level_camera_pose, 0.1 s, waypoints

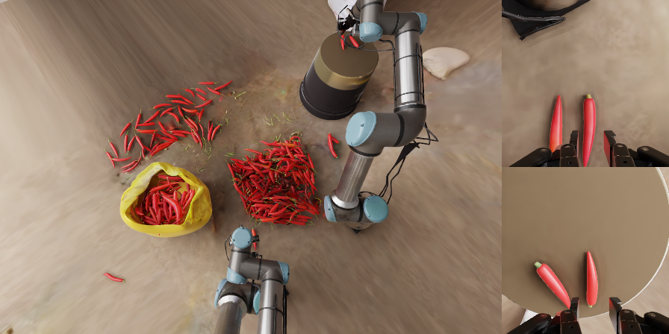R 446 927 958, 4 94 34, -99 0 11, 37. L -29 1261 35, 0 100 -2, -99 0 -16, 32. Camera 1328, 0 95 31, 100 0 0
R612732489504594534401500511037 L493815259500600498401500484032

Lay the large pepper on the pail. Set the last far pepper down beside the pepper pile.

R612732489503594534400500509038 L478808259500600499404500472032
